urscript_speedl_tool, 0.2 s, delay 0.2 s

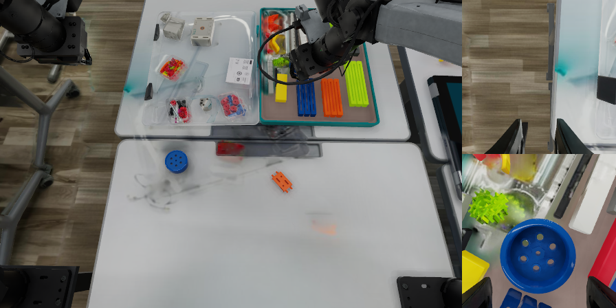R 171 517 429, -16 92 35, 91 0 42, 68. L -300 410 367, -1 95 31, 100 1 0, 25. Camera 553, -1 93 37, 100 1 0

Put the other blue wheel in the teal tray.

speedl(in_tool([-0.019, -0.136, -0.038, 0.14, 0.00, -0.25]), a=5) # right
rq_move(37) # right
speedl(in_tool([0.000, 0.000, 0.000, 0.00, 0.00, 0.00]), a=5) # left
rq_move(188) # left
